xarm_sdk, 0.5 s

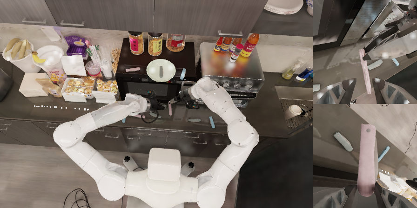R 497 -25 231, 0 67 -74, -57 61 55, 20. L 457 18 257, 42 -61 -67, -42 -79 46, 19. Camera -84 34 1216, 50 3 -87, 10 -100 2
right.set_servo_cartesian([497.3, -25.1, 231.4, 143.4, 22.5, -152.5])
right.set_gripper_position(223)
left.set_servo_cartesian([456.6, 17.7, 256.9, 145.7, -35.9, -6.0])
left.set_gripper_position(214)

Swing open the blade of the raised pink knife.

right.set_servo_cartesian([498.9, -25.3, 237.7, 137.8, 22.9, -161.3])
right.set_gripper_position(0)
left.set_servo_cartesian([465.4, 5.0, 242.5, 145.7, -35.9, -6.1])
